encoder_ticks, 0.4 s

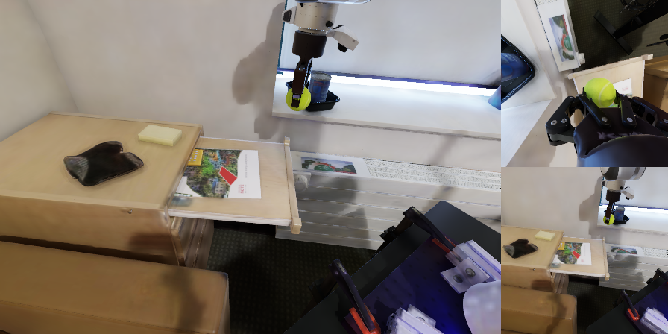R joints -7 19 -2 -123 4 142 -53, 560 -87 159, -1 2 -100, -62 78 2, 60. Camera 137 358 407, 63 -45 -64, -54 -84 6
1970,2263,2021,645,2095,3659,1448,60

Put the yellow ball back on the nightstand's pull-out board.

2012,2305,2035,606,2071,3747,1485,20
